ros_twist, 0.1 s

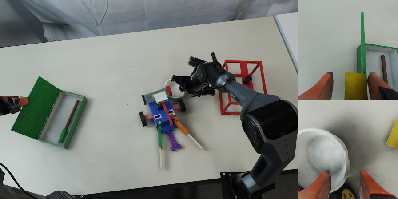R 367 -170 63, 20 16 -97, -40 -89 -22, 25. L 375 440 147, 54 -45 -71, -37 -89 28, 37. Camera 9 -5 867, 39 -1 -92, -12 -99 -4

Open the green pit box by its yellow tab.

right_twist: {linear: {x: 0.000, y: 0.000, z: 0.000}, angular: {x: 0.00, y: 0.00, z: 0.00}}
right_gripper: {position: 0.026}
left_twist: {linear: {x: -0.037, y: 0.035, z: 0.047}, angular: {x: 0.15, y: -0.01, z: 0.15}}
left_gripper: {position: 0.036}
